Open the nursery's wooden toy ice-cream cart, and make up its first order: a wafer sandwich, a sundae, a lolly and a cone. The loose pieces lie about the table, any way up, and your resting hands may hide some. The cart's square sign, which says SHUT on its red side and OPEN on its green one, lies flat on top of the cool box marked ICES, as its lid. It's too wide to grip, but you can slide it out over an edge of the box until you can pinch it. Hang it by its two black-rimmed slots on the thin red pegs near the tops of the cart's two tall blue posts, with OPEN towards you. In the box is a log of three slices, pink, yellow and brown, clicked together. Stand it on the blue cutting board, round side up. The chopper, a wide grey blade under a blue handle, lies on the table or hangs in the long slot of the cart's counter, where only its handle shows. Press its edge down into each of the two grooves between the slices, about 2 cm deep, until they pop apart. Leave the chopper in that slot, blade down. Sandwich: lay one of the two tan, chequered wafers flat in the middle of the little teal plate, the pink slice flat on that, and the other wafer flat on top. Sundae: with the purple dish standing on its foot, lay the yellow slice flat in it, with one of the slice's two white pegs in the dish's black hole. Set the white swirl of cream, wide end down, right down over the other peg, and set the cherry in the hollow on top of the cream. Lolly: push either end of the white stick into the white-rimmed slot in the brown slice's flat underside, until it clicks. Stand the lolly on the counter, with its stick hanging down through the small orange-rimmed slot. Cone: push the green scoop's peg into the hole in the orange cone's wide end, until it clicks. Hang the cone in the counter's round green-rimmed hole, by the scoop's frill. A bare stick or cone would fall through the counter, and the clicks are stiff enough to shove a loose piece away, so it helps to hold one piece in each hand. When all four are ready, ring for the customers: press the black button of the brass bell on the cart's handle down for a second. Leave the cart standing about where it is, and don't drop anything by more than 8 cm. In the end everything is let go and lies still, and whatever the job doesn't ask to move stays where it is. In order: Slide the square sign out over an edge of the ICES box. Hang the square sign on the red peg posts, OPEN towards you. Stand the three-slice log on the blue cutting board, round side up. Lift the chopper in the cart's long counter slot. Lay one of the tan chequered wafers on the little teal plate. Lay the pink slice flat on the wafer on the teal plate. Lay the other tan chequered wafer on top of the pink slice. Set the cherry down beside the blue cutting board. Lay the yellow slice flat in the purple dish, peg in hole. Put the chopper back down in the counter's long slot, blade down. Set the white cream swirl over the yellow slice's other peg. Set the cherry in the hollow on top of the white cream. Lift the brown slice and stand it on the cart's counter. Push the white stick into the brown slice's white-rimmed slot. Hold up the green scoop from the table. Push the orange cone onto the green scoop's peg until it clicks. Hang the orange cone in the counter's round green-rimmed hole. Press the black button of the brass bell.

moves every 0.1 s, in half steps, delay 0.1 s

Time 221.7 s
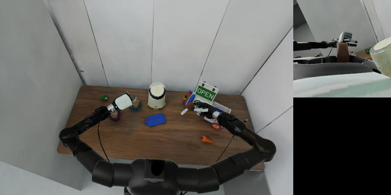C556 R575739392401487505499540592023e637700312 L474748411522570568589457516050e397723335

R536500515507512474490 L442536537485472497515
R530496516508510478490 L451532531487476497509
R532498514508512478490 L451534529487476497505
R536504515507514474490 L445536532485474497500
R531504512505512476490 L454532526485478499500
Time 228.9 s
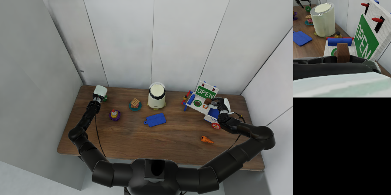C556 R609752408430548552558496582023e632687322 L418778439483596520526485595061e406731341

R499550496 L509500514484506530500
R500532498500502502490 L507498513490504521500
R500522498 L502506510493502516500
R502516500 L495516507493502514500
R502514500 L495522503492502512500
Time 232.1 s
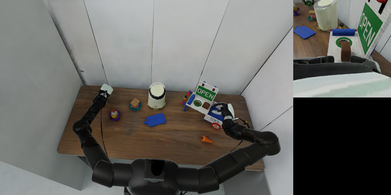C556 R615756399430551551557496582035e635687315 L424779438468595500529509595047e411725348

R497516421490494492506 L531476504498500492490
R501516420492494491506 L516476509
R498516425492494491505e516498450 L512480510505502497490
R496522423492494491505e515502454 L510482510
R496528423492494491505 L510484508
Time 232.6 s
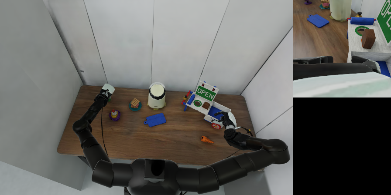C556 R614759381432559542551497586039e639685306 L428778437471596497530511595047e411724349

R495528427492494493500 L508484509
R495538429490492492507 L506486507
R496546431492492490507 L503490505
R494548436492492490505 L503494503
R494554442492490491500 L502498502
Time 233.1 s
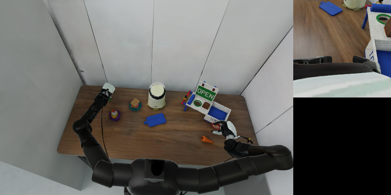C556 R612766366434566535545497589044e641686300 L429777438472596499530510595047e412724349

R494552454492488491500e505530493
R494548464494490493500e505530495
R498540472497492495500
R500528480497496497500
R501522487497496497500
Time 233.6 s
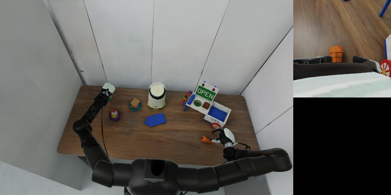C556 R611776357436572526537499593044e641691299 L429776438472596499530510595047e412724349

R498518492499494496500
R498518492499494496500
R500516492e502516491
R500516492500496498500e504516489
R500516492
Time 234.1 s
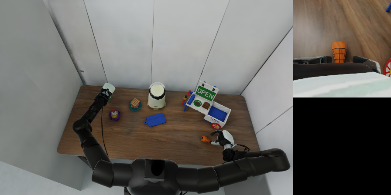C556 R611780355437574523533499594044e641694300 L429776438473596499530509595047e412724349

R502516491499496496500
R501510494
R502504498
hold
hold
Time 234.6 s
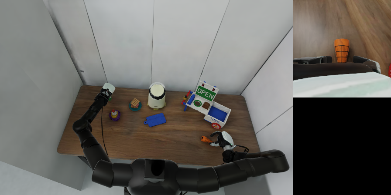C556 R611783354437575521532500595044e642696299 L429776438473596499530509595047e412724349

hold
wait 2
R493510504
R487518505
R482524504
R486520503498498502500
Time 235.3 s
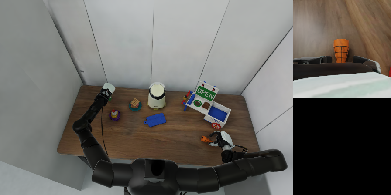C556 R609785355437575522531498595044e641698301 L429776438473596499530509595047e412724349

R493514504
R495512503500500500492e501516494
R492512502500500502492e502520491
R492516500
R494518499
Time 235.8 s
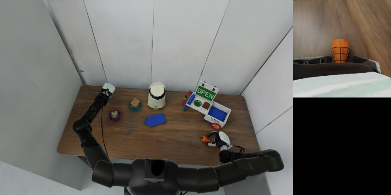C556 R608788356437575521531498595044e641702301 L429776438473596499530509595047e412724349

R494512499
R496504501500500500460
R500500502500500500460
R500498502500500500480
R498498502500500500480
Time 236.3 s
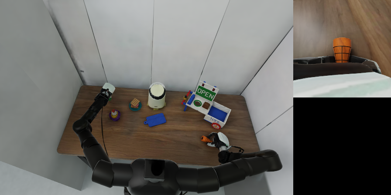C556 R607790355437575521530499595026e641704302 L429776438473596499530509595047e412723349

R498498502500500500480
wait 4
R498472500500498500490 L523494485490504492490
R495442503502496502490 L549490469483506485490
R497446507 L540488475488506490490
R490454512506488501490 L544486474489508488490
R476460513508478500490 L552490464482508483490
R470460514511474502490 L553488462480508484490
